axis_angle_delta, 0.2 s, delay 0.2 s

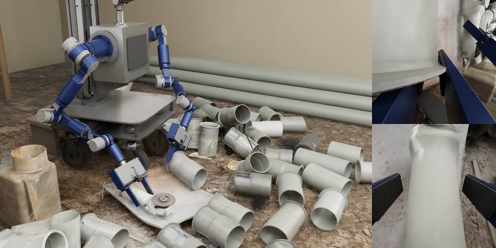R 331 -454 101, 63 -16 -76, -24 -97 0, 86. L 329 -162 151, -12 -71 -70, -17 -68 71, 14. Camera 999 -1733 967, -33 88 -34, 94 35 0

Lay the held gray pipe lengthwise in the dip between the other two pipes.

right position: -0.7 0.2 1.3; rotation: 0.11 0.99 0.04 0.4; gripper: 8.6
left position: 0.0 0.0 0.8; rotation: 0.02 -0.79 -0.61 0.5; gripper: 0.0
